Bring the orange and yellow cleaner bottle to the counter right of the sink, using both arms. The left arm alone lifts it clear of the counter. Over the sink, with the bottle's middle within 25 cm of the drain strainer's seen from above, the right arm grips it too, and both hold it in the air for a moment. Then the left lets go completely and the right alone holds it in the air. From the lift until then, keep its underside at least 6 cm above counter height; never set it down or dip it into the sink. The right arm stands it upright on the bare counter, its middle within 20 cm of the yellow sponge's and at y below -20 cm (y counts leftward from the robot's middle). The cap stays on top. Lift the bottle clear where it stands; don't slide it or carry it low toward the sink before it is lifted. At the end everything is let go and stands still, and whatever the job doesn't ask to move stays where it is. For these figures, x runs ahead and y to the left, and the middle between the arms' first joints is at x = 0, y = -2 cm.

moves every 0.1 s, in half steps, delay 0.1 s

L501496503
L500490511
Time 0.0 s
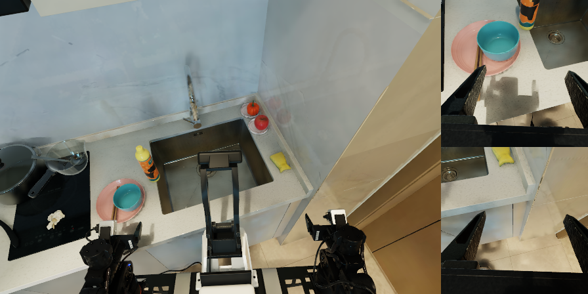C555 R580710326497547588600499503093 L415708321500544590600498502093

L499478526
L499468541499502502500
L500464555497504501500
L501462568
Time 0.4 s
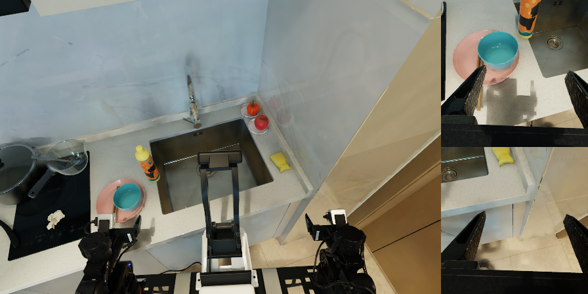C555 R580710326497547588600499503093 L415702327500542591600498501093

L504466580497506503500
L503474591497504503500
L507486597493504501500
L512496602493504501500
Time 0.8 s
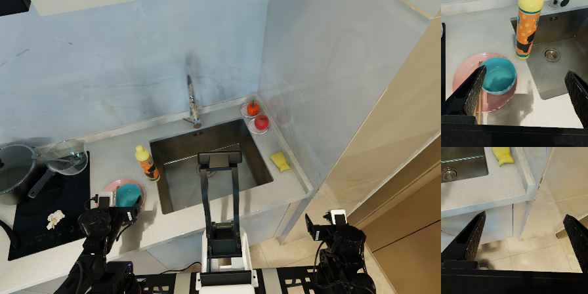C555 R580710326497547588600499503093 L415694341502540592600498499093

L518506602493506501500
L519518596494506504500
L517524586494504504500
L517528571493504501500
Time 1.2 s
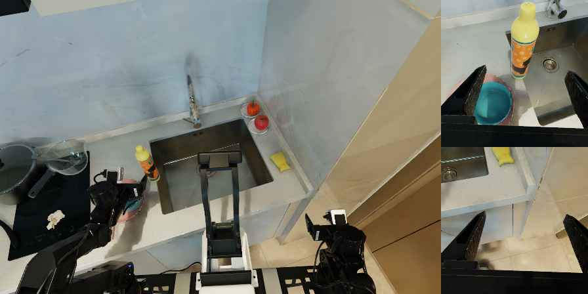C555 R580710326497547588600499503093 L418693361504540592600499496093

L513526554495502502500
L509520534
L504514515
L502508505
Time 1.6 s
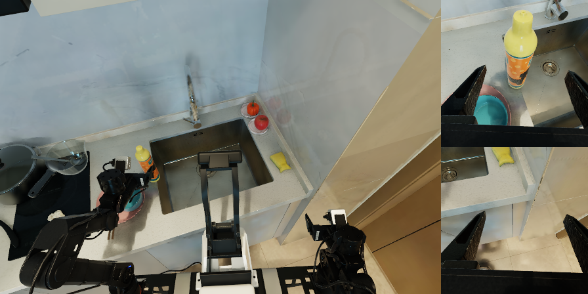C555 R580710326497547588600499503093 L420696368505542591600499495093

hold
hold
hold
hold
L498514525
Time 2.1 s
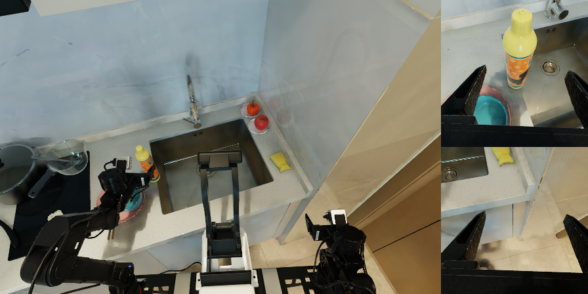C555 R580710326497547588600499503093 L420696369505542591600499495093

L496524549
L497526540
L497528536
L498524539
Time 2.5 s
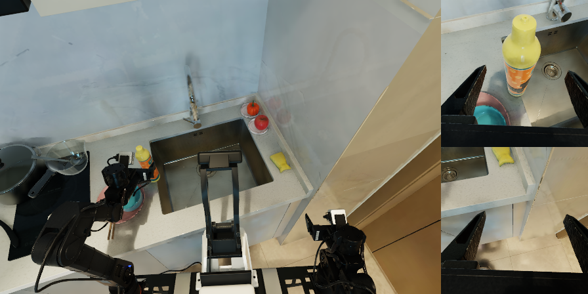C555 R580710326497547588600499503093 L420699376505542591600500495093

L497520542
L498520525
L497516521
L497512521
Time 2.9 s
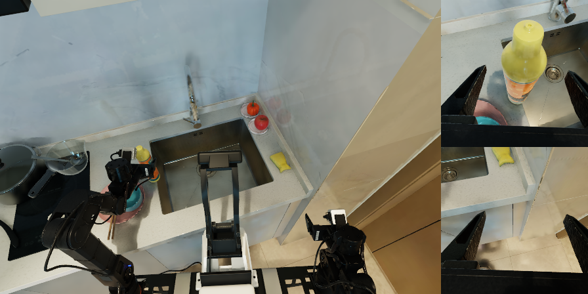C555 R580710326497547588600499503093 L420702381505542591600500495093

L499512522
L499512517
L498510514
L498508514
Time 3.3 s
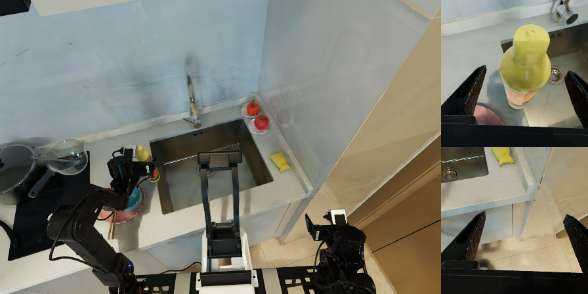C555 R580710326497547588600499503093 L420703385505542591600500495093

L497508516
L498508514
L499506508500502500460
L499502502500502500460
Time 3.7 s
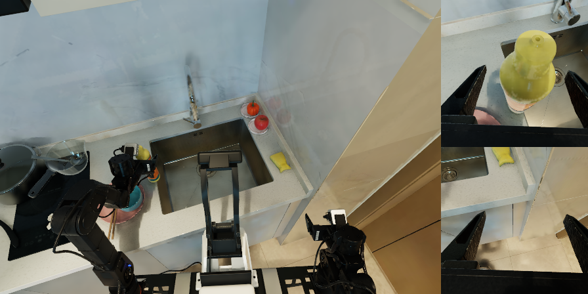C555 R580710326497547588600499503093 L420705387505542591600500494080

L497500501500500500460
L498500499500500500460
L498500499500500500460
L498500499500500500460
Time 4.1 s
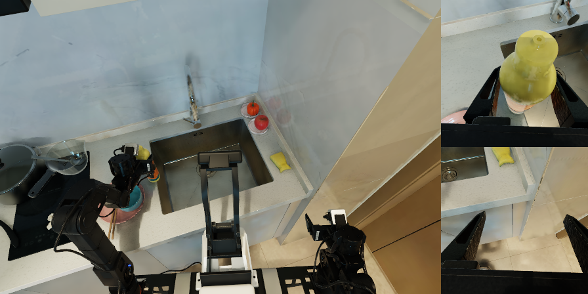C555 R580710326497547588600499503093 L420705387505542591600500494053

L498500499500500500460
hold
hold
hold
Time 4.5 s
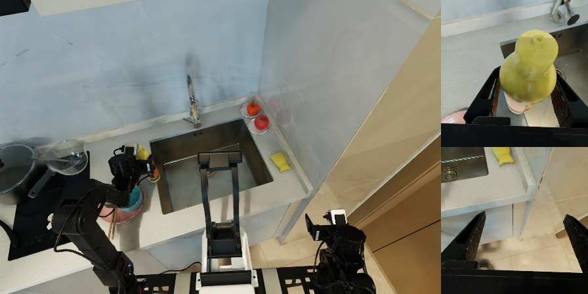C555 R580710326497547588600499503093 L420705387506542591600500494053

hold
R489478515500492500500 L500468500
R479458528499484502500 L500440500
R476450535499480502500 L500414500
R477456533500482500500 L499388508512500499490
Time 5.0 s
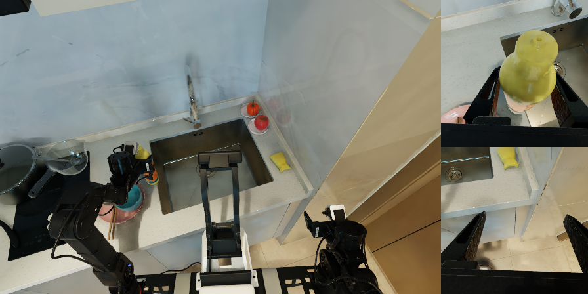C555 R577705330490548587599500511093 L419702386505549587600500494053

R478462530500484500500 L501378512514500498490
R479462532502486501500 L506384507513506499490
R476462535501484503500 L511388505512514499490
R476466535499484502500 L511394505512518499490
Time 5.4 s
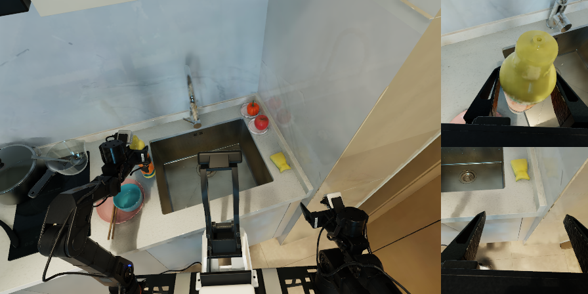C555 R573698336481548586598500521093 L421686387510547588599499489053

R469462541500480500500 L527412508512518499490
R465458550502478501500 L547428508512522499490
R475470537502486501500 L541454505510516498490
R472472538501486503500 L548468506508516497490
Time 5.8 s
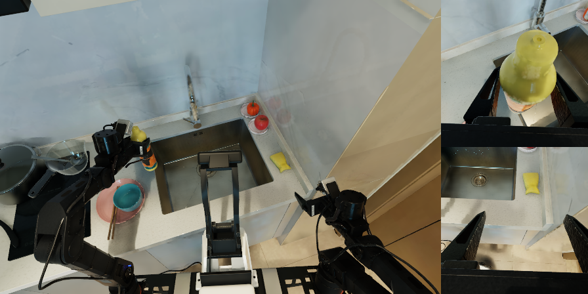C555 R568692343472548583595500532093 L426676387519545587598499479053

R465468546501482503500 L561480505507520499490
R470474537502484501500 L552480506508518497490
R468478538502484501500 L550482507506516496490
R460474546502482501500 L560480509507518499490
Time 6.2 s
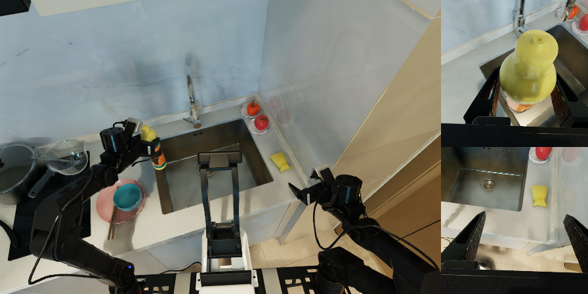C555 R562687350462547580591501542093 L435676387529545585595499468053

R465478539501484503500 L551478507508516497490
R463480540503484503500 L551482507506516496490
R457480547504484502500 L560480509506520496490
R463484540502486501500 L551480507506516496490
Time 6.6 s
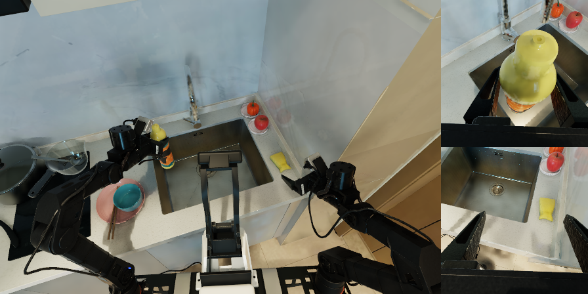C555 R554683358453546575585502553093 L446675388539544581590499457053

R459488539502484501500 L552484506505516498490
R450486544504482502500 L561484505505520498490
R458490536501486503500 L551480507506516496490
R454494534501484503500 L554482506506518496490
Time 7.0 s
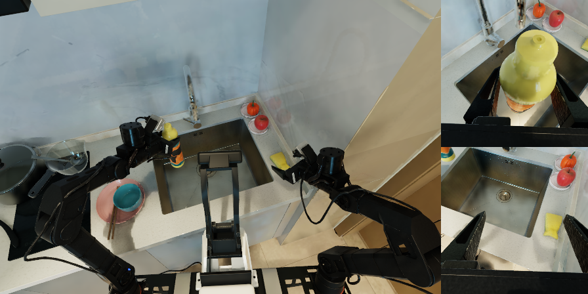C555 R546682366445545570579502561093 L456675389548544576585499447053

R445492539503482503500 L561482505506520496490
R454494534503486503500 L552480506505516493490
R451498531504486502500 L554484506504516495490
R442496533504482502500 L563482506506520496490
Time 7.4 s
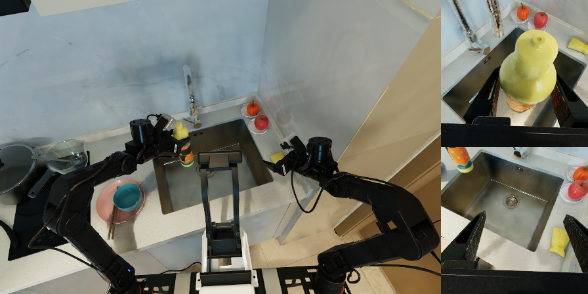C555 R538681372438543566573501568093 L464676389556544571579500438052

R451498527503486503500 L552480506506518496490
R449502526503486503500 L555484505504518495490
R440502528504482502500 L563484506504520495490
R453502523502488501500 L553480504505516493490
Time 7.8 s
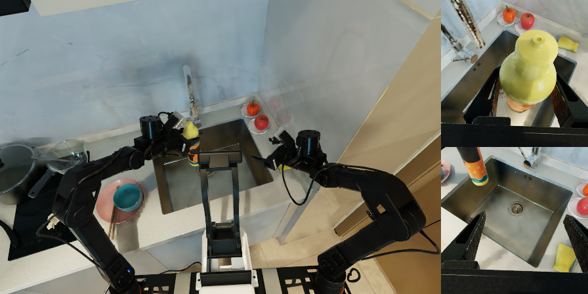C555 R527681377430540559565501576093 L475675389565543563570499429052

R452506520501488503500 L555484505504516495490
R443504521505486504500 L564482504506520496490
R455506517504488502500 L553480504507516494490
R463508510502490501500 L548484506504514495490
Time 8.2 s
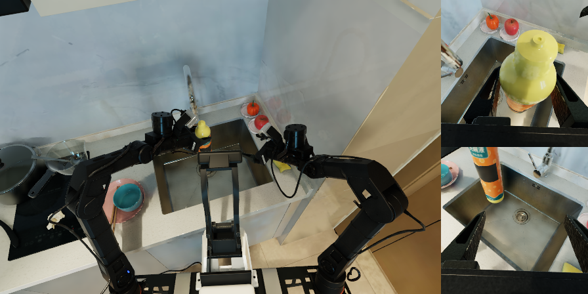C555 R519682380426539555560501580093 L484675390570542557563500422052

R463502510503490503500 L547484503503516497490
R461504509503490503500 L550476505505516493490
R473506508502494501500 L536480503504510495490
R478502506502496501500 L530482502504508495490
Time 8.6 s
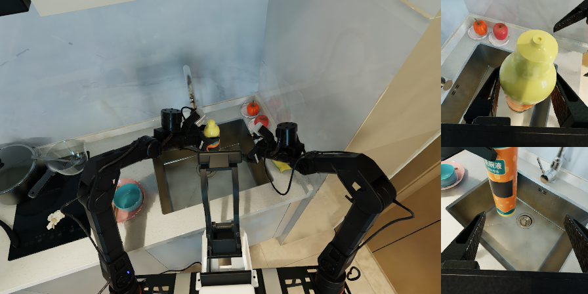C555 R513684382423538551555500583093 L492676390575543550555500417052

R481500505502496501500 L528480501504508495490
R481502505 L525478502505508493490
R483502503502496501500 L523478502505508493490
R486500502 L522478501504508495490
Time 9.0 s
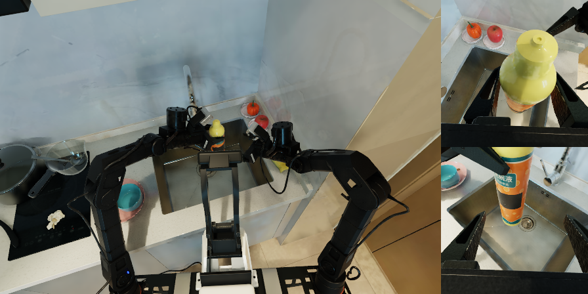C555 R510684383422537550554500584093 L496676390577543547552499415052

R486502502502496501500 L522478501504506495490
R486500502 L522476501507506494490
R488500503 L518478499507506494490
R493500501 L511478500504504495490
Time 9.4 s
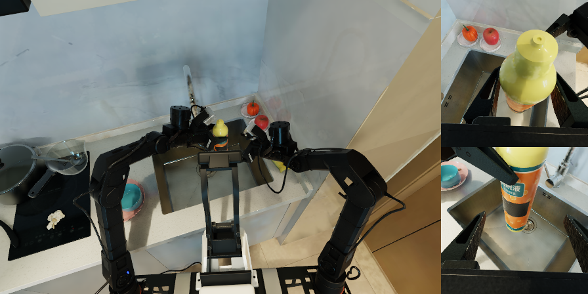C555 R508684383421537548552500585093 L499676391579542544549500413052

R496500500 L506478501504502495490
L504474500505502493490
L504474500505500493490
L504474500505500493490
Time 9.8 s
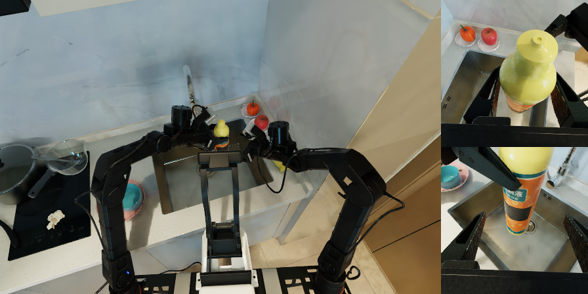C555 R507684383420536548552500586093 L499676390579543543548499412052

L504476502505500493490
L502476501504500495490
L502476501504500495490
L502476501504500495490
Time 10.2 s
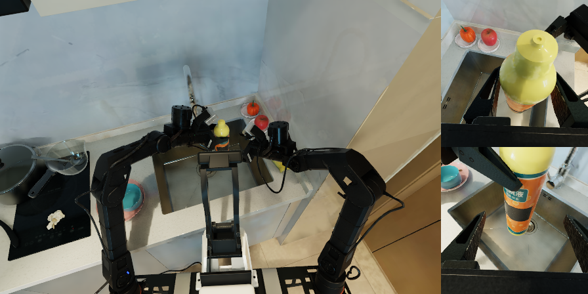C555 R507684383420536548552500586093 L499676390579543543548500412052

L502476501507500494490
L502476501507500494490
L502476501505500493490
L502476501504500495490
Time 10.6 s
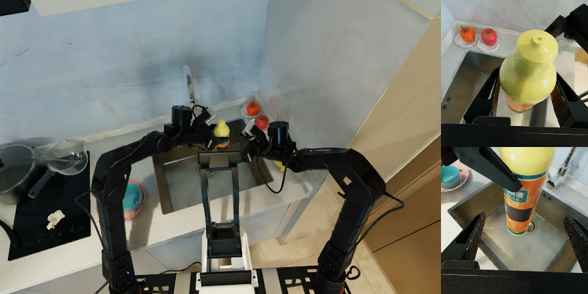C555 R507684383420536548552500586093 L500676390579543543548500412052

L502474501504500495490
R481508509 L502474501505500493490
R463518519 L502476501505500493490
R469516515 L502476501505500493490
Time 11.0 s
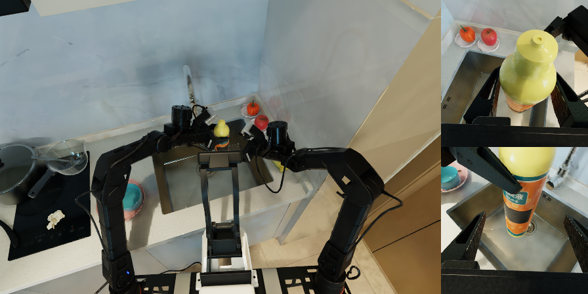C555 R504685385420536549552499585093 L500676391579543543548500412052

R472514514 L502476501504500495490
R473508517 L502474501505500493490
R469510517 L502476501505500493490
R481510509 L502474501507500494490
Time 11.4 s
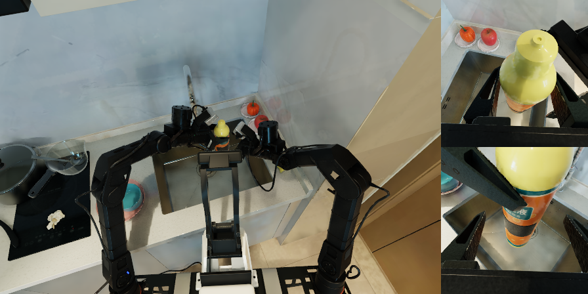C555 R499688388420537548552499586093 L500676391579542543548500412052

R483504508 L502476501504500495490
R485502509 L502474501504500495490
R485504509 L502474501504500495490
R486508507 L502476501505500493490
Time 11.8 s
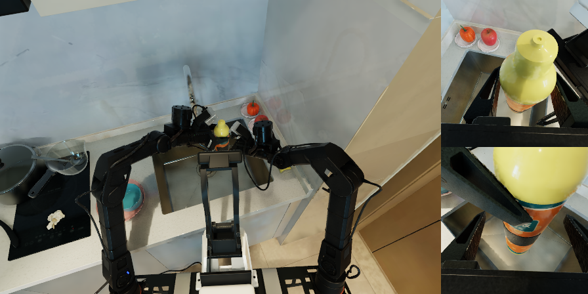C555 R496690389420537548551499586093 L499676391579543543548500412052

R488504508 L503476499505500493490
R488502508 L503476499505500493490
R488502508 L502476501504500495490
R494502504499498502460 L502474501505500493490
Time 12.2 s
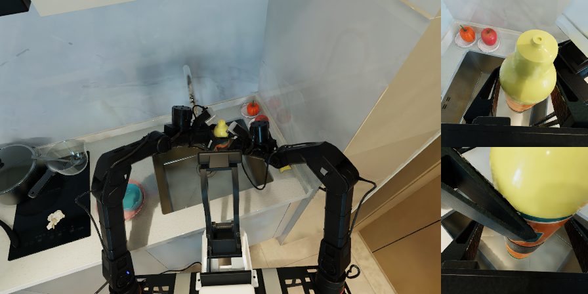C555 R494691390420537548552499586093 L500676390579543543548500412052

R497500501499498502460 L502474501507500494490
R501496503499500502460 L502474501507500494490
R501498503500500500460 L500474500504500495490
R498496499499500502460 L500474500504500495490
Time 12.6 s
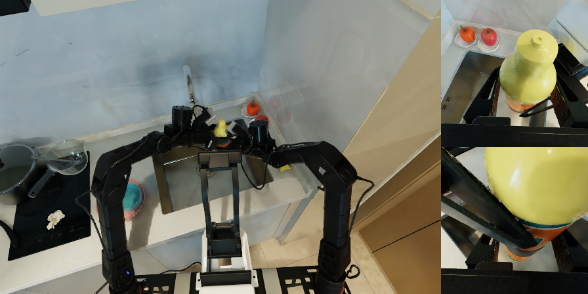C555 R493691391420537548551499586052 L500676390579543543548500412052

R498496499499500502460 L502474501505500493490
R500498500499500502460 L502474501505500493490
L502474501505500493490
L502474501505500493490
L502474501505500493490
L502474501505500493490
L502476501505500493490
L502476501504500495490
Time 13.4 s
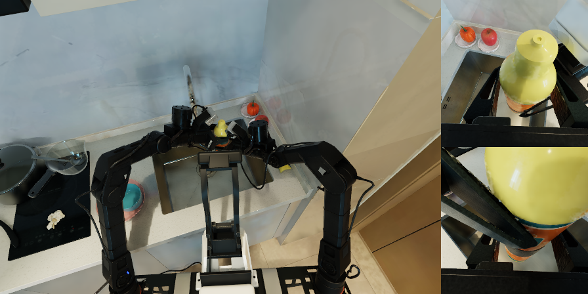C555 R493691391420536548551500586052 L500676391579542543548500412052

L502478501504502495490
L502480501504502495490
L503482499504500495490
L503482499504500495490
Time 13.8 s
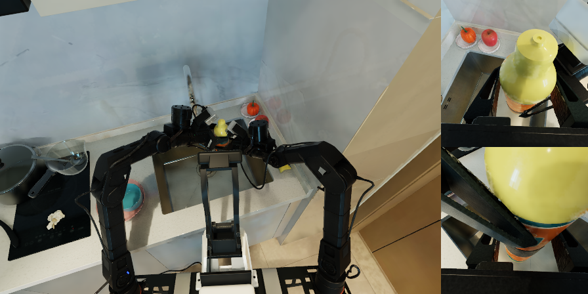C555 R493690391420535548551500586052 L499676391579542544548500412052

L502482501504502495490
L503482499
L503482499
L502482501
L502482501
L503482499
L503482499
L502482501
L502482501
L503482499
L503482499
L502482501
L502482501
L503482499504500495540
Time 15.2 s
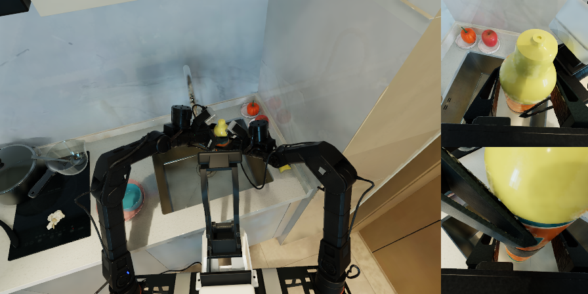C555 R493690391420535548551500586052 L499676391580542544548500412052

L503482499504500495540
L500486500502500496534
R500484504 L500508496497502503515
R501478507507502503490 L500516496496502505500
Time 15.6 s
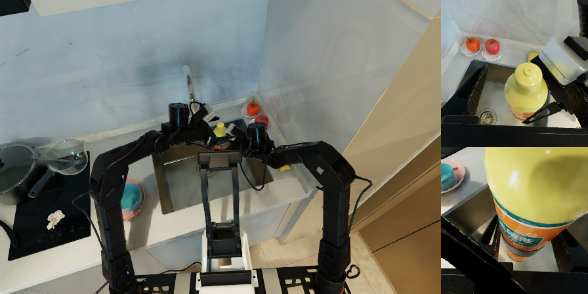C555 R493694390420539546551501586052 L500670391581537545548502412091

R502482505 L502518496496502505500
R500484504 L502520496496500505500
R498484504 L502518496496500505500
R514486513 L480514485496502505500
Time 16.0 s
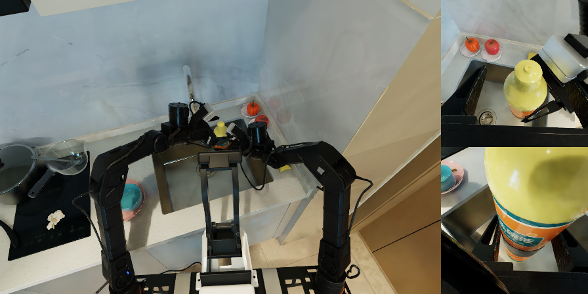C555 R493693390421539547551501586052 L500670391581536545548502412091

R529488524 L459510473496502505500
R550490540503516503490 L443504466496500505500
R560492546504532502490 L436496467
R563492545504538502490 L435494465
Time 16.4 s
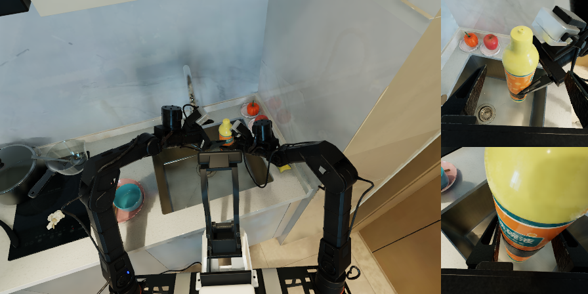C555 R500694395424538552557501582052 L493670387581538544547500412091

R562494543504536502490 L435496465
R562494543504536502490 L438498466
R564494543504538502490 L440498467
R562492543504538502490 L451502472
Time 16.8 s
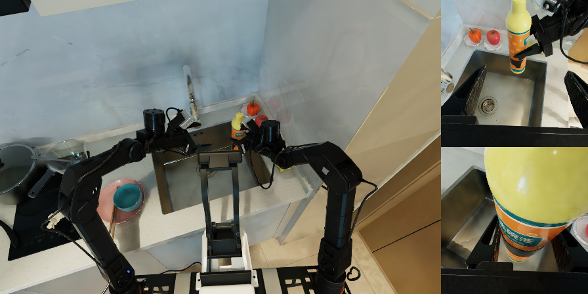C555 R513695404442539572578500562052 L481667380582537544547501412091

R561492545504536502490 L460504476
R561492545504536502490 L478510486
R561494545504538502490 L491514491
R560496546504538502490 L497518497496500505500
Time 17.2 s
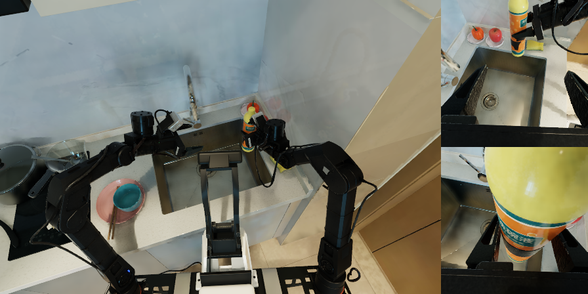C555 R525696412463539584591500540052 L476665378581536545548502412091

R560494546504536502490 L497520497494500504500
R562492547504538502490 L497520497494502504500
R562492547504538502490 L500518496496502505500
R559500546502536501490 L499518497496500505500
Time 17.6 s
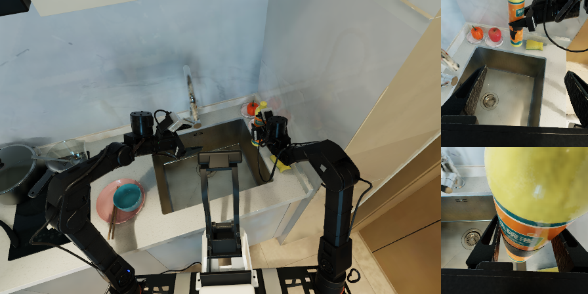C555 R537697420486539591599500516052 L476665378582537545547501412091

R559508544503536499490 L499516497496500505500
R553524539503536499490 L499518497496500505500
R546538534502534501490 L499516497496500505500
R530552526502520501490 L499518497494500504500
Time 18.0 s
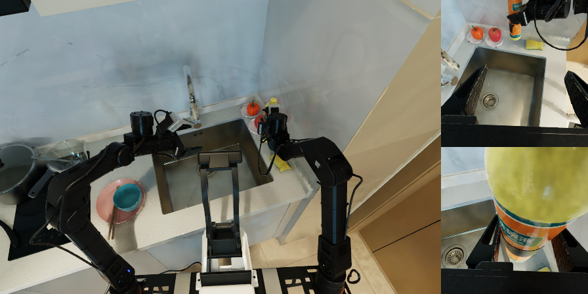C555 R548703427508539592600500491052 L476665378582537545547501412091

R521554518504508500490 L499516497496500505500
R511534509 L499516497496500505500
R505530502 L499516497496500505500
R501526503 L499518497496500505500
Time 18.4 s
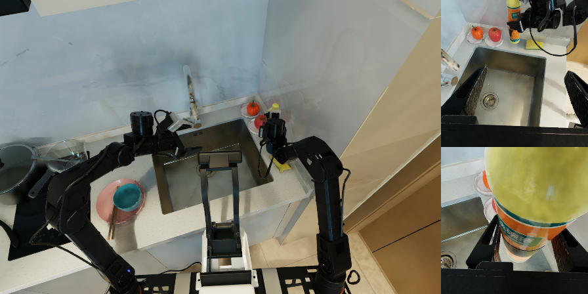C555 R550712429511539591599499488052 L476665378582537545547501412091

R503526503 L499518497494500504500
R504526502 L499516497496500505500
R503514503 L499516497
R503508503 L499518497496500505500
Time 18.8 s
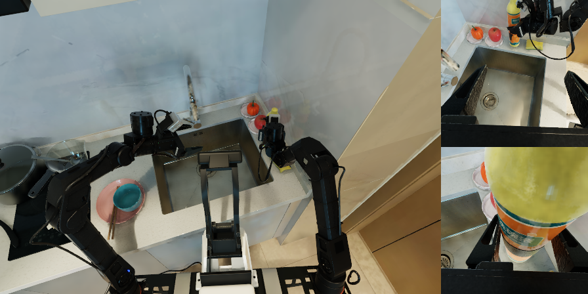C555 R550718429511539591599499488052 L476665378582537545547501412091

R501506503 L499516497496500505500
R502508501 L499516497494500504500
R501510503 L499516497496500505500
R503510503 L499518497496500505500
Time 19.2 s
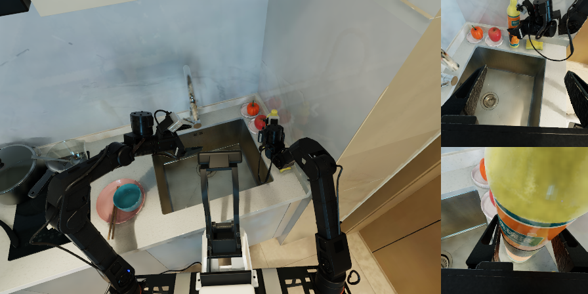C555 R550719429511538592599500488052 L476665378582537544547501412091

R502512501 L499518497496500505500
R503512499 L499516497496500505500
R501508498 L499516497
R503508499 L498516499
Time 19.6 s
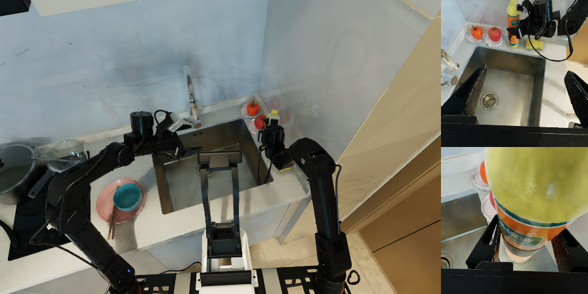C555 R550719429511536592599500488052 L476665378582537545547501412091

R503508499 L498516499
R503508499 L499516497
R503508499 L501516498
R501508498 L499516497
R501508498 L499518497496500505500
R503506499 L499518497496500505500
R503506499 L499516497
R503506499 L499516497496500505500
R501506498 L498516499496500505500
R501506498 L501514498
R503506499 L501512498
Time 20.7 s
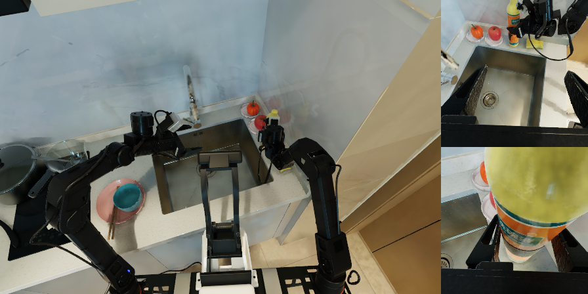C555 R550719429511536592599500488052 L476666378581537544547501412091

R503506499 L500512500
R503506499 L500512500
R501506498 L501514498
R501506498 L501514498
R503506499 L500512500
R503506499 L501512498
R503506499 L501512498
R501506498 L501512498
R501506498498500499540 L500512500
R501506498498500499540 L500512500
R501506498498500499536 L500512500
